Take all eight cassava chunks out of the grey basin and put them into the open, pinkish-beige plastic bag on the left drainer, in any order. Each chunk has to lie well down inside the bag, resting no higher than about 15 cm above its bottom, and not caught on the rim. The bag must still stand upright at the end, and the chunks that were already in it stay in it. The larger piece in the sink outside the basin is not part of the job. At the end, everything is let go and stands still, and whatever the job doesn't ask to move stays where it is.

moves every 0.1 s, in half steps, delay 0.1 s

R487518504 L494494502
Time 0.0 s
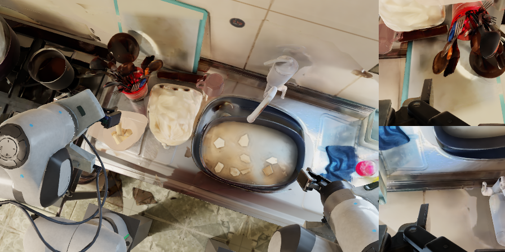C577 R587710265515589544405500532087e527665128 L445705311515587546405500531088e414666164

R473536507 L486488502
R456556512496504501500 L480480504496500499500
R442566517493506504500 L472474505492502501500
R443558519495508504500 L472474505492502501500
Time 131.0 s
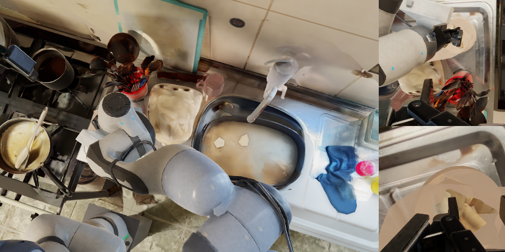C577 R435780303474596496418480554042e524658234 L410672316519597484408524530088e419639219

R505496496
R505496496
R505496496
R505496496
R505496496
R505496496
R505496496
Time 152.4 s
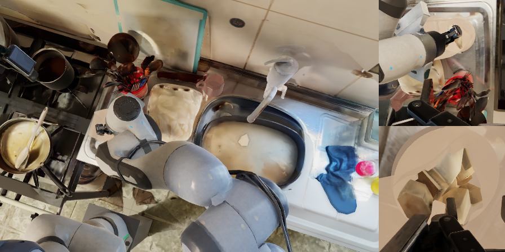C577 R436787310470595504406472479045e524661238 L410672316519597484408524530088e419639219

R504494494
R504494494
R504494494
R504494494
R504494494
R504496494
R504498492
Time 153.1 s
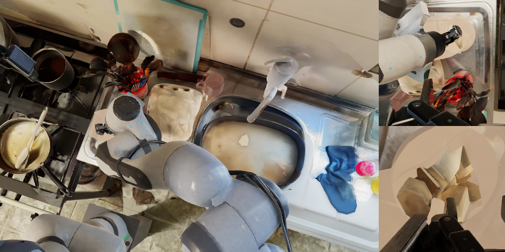C577 R436786311470595505406472479045e524661237 L410672316519597484408524530088e419639219

R506502492
R506502492
R504502494
R503502497
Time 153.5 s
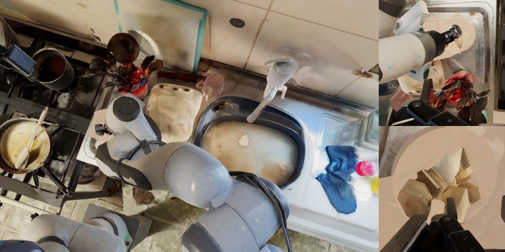C577 R437786310471595504406472479045e524661237 L410672316519597484408524530088e419639219

hold
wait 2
R509474501
R516448499
R530408496
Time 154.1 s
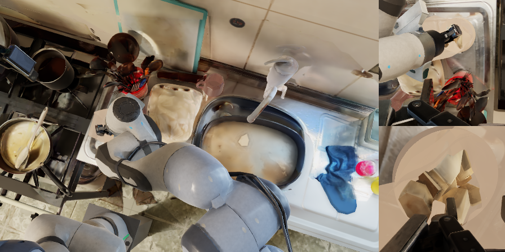C577 R437784310471596505406473479045e525659235 L410672316519597484408524530088e419639219

R540376493
R550356486
R556350480
R581370470
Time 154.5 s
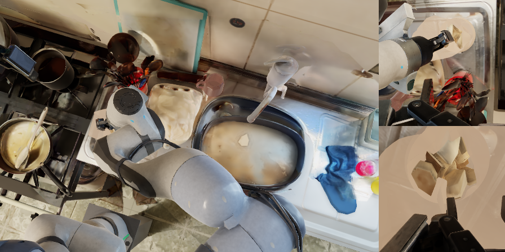C577 R444765311472596505406473481045e529651225 L410672316519597484408524530088e419639219

R601394461499496504500
R606438457501498502500
R604470458
R595490456502502499500
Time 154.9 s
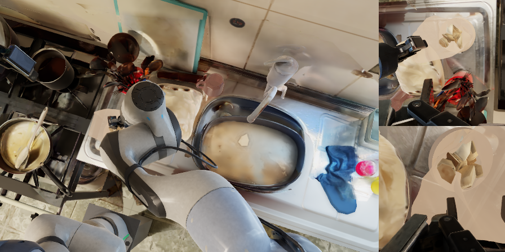C577 R460751306472596505405474482045e533643210 L410672316519597484408524530088e419639219

R563498467
R562502471503502501500
R565504475504506501500
R579508477506508500500
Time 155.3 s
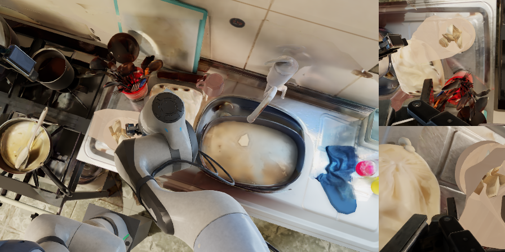C577 R471753301475597506404476485045e534641200 L410672316519597484408524530088e419639219

R562504484507506502500
R565508485509506501518
R567512485511506501518
R575518484510508499517
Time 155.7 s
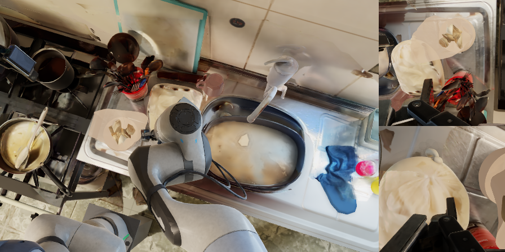C577 R482755297478597509403478490058e535640193 L410672316519597484408524530088e419639219

R560514489508506499505
R561516488508506499500
R564520490510508499500
R572526489510508499500
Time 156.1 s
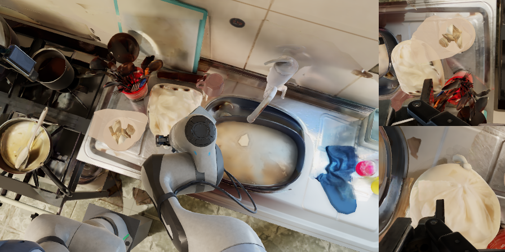C577 R493759294481598512402482496063e535639188 L410672316519597484408524530088e419639219

R556520492511506501500
R558522492511506501500
R563524492510508499500
R573530491510508497500
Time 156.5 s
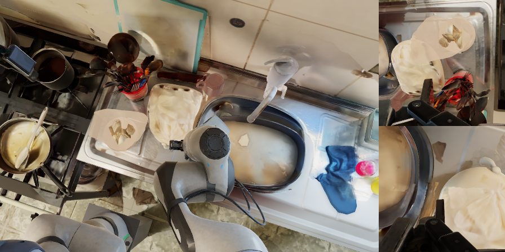C577 R503764291484598515401484501063e536639185 L410672316519597484408524530088e419639219

R557522494508506499500
R559524495508506499500
R564526496510506499500
R574532495510508497500
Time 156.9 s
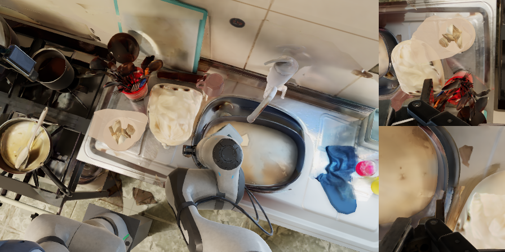C577 R514770289487597518401486507063e536639184 L410672316519597484408524530088e419639219

R559524495510506497500
R563526499510506497500
R564528504510508497500
R576536507509508495500
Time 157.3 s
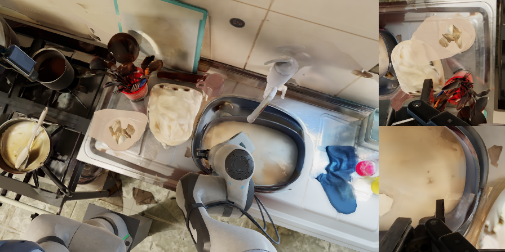C577 R524775287491597522402488513063e536639184 L410672316519597484408524530088e419639219

R559530508508506498500
R561538518505506496500
R564544528505506496500
R574554535505508496500
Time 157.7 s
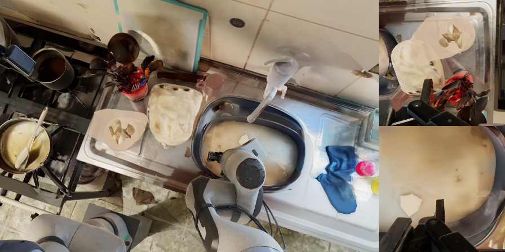C577 R534778286495597525402490519063e538639187 L410672316519597484408524530088e419639219

R561548531505504496500
R560554542503504495500
R558556550504504494500
R558556561505508496500
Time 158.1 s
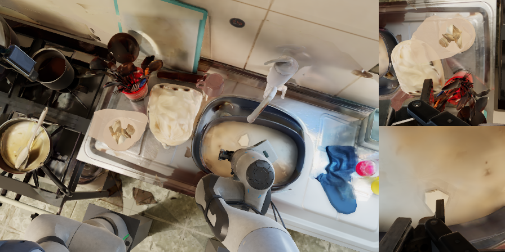C577 R545784288500596527403493523063e541640197 L410672316519597484408524530088e419639219

R543550560504508499500
R528554560503506501500
R519554557
R507552554
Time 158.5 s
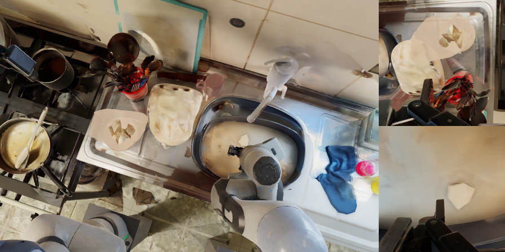C577 R552790292502596528404494527063e546642207 L410672316519597484408524530088e419639219

R503550549502500499500
R504544545
R507538542
R509534539
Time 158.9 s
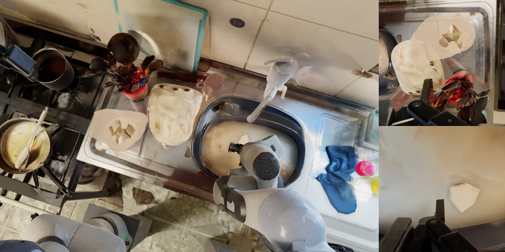C577 R552795295502596528404494528063e547644215 L410672316519597484408524530088e419639219

R508530537
R510530537504500499500
R509530535
R509528533
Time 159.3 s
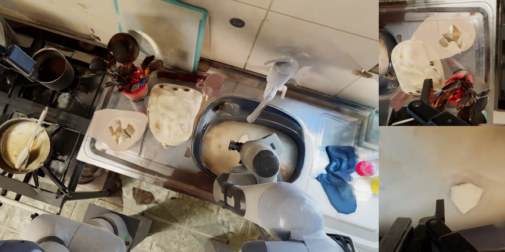C577 R553798297502596528404494528063e547646219 L410672316519597484408524530088e419639219

R505524530
R503518528
R502514527
R502512525
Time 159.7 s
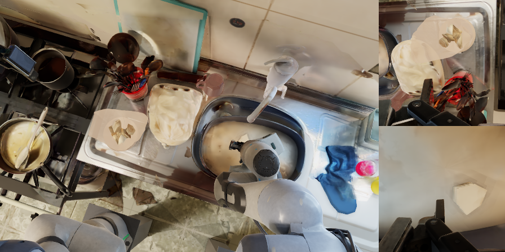C577 R554799298502596528404494529063e547647221 L410672316519597484408524530088e419639219

R502512520
R502512514
R501508508
R501504504
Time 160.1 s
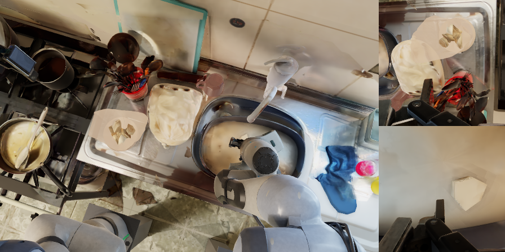C577 R554801301502596529404494528063e547648224 L410672316519597484408524530088e419639219

hold
R499494498
R499494496
R499494496
R501494496
R501494496
R501494496
R501494496
R501494496
R501494496
R501494496
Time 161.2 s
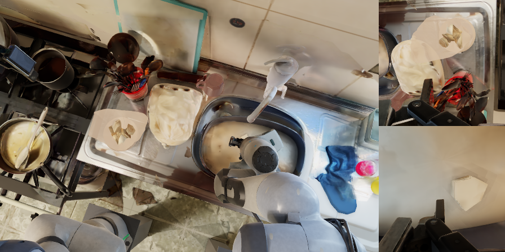C577 R554801301502596529404494528063e548649225 L410672316519597484408524530088e419639219

R500496494
R500498494
R499500492
R500502494
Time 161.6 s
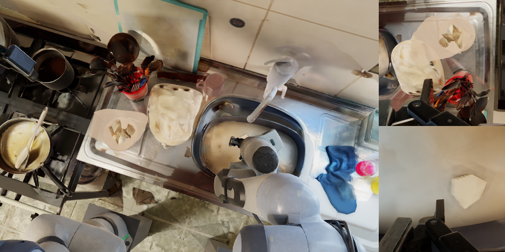C577 R554800301502595530404494528063e547648224 L410672316519597484408524530088e419639219

hold
hold
hold
hold
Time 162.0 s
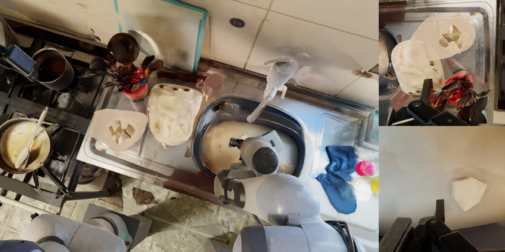C577 R554800300502596529404494528063e548649224 L410672316519597484408524530088e419639219

R502522508
R506538513500504500500
R507552516
R506552519
R504556526
R502554531
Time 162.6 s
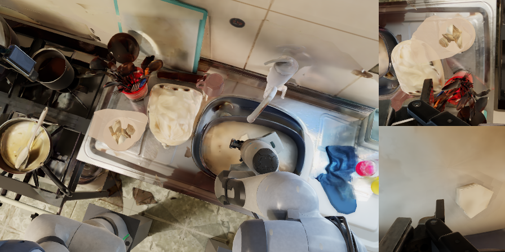C577 R555804299502596529404494528063e548650227 L410672316519597484408524530088e419639219

R500550534
R502546531
R501542529
R500540527
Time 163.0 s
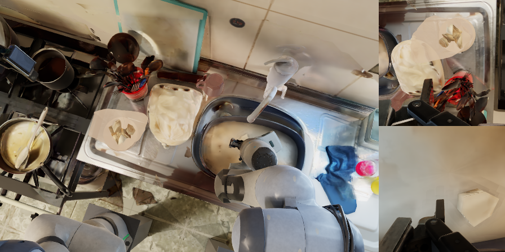C577 R555808301502596528404494528063e548653232 L410672316519597484408524530088e419639219

R500540527
R500540527
R500536525
R499532523
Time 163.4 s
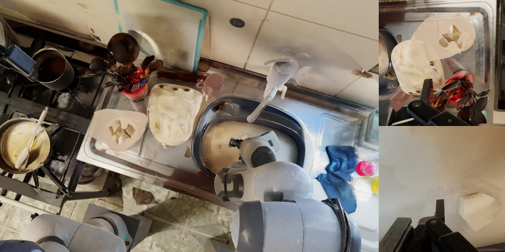C577 R555811302503596528404494528063e548655234 L410672316519597484408524530088e419639219

R499526521
R499522521
R498522520
R498522520
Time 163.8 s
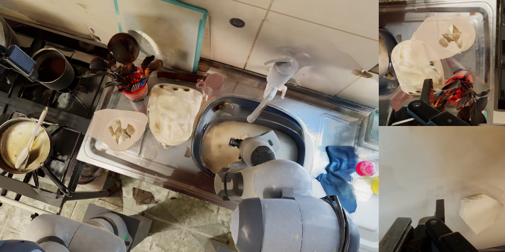C577 R555811303503596529404494528063e548656236 L410672316519597484408524530088e419639219

R499520515
R497518511
R498510507
R497502503
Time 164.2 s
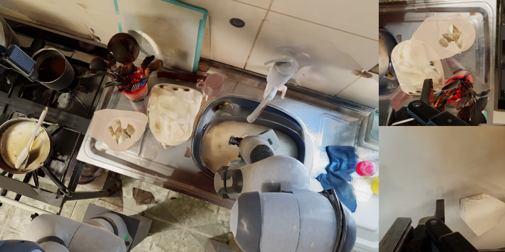C577 R555814305503596529405494529063e548658238 L410672316519597484408524530088e419639219

R496496501
R497492499
R499492496
R499492496
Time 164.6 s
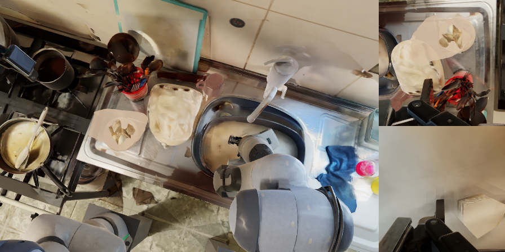C577 R555815305503596529405494530063e548659239 L410672316519597484408524530088e419639219

R499492496
R499492496
R501492496
R501494496
R501494496
R500496494
R499498492
R501500491
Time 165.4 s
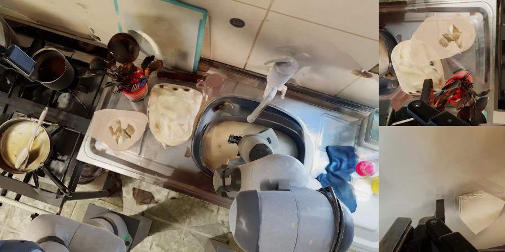C577 R555814306503595530405493530063e548659239 L410672316519597484408524530088e419639219

R501500491
R501500496
hold
hold
